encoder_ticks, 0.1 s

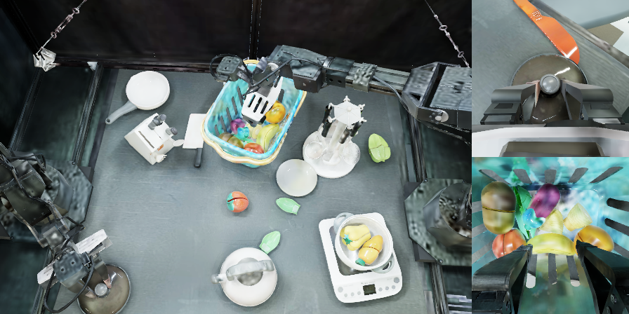R joints -27 26 -9 1 61 -5, 222 -16 100, 8 17 -98, 93 -38 1, 47. L joints -49 -12 81 -1 -26 0, -188 304 25, -54 -46 -70, -66 75 2, 25. Camera -301 15 917, 44 2 -90, 5 -100 1
1738,2341,1949,2062,2745,1996,47,1492,1917,2972,2035,1749,2051,25

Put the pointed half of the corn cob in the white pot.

1744,2347,1979,2044,2703,2096,48,1492,1917,2972,2035,1749,2051,19
